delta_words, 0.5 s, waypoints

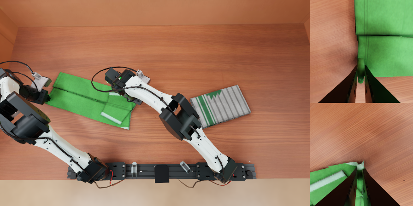R -92 868 323, 14 98 17, 86 -3 -51, 12. L -530 869 320, 10 98 17, 95 -5 -31, 12. Camera 890, -1 95 32, 100 1 0

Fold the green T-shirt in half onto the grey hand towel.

R right 3 up 103 away 13 tipaway 9 ccw 4 close 12 L right 40 up 106 near 2 tipaway 1 tipleft 2 close 12
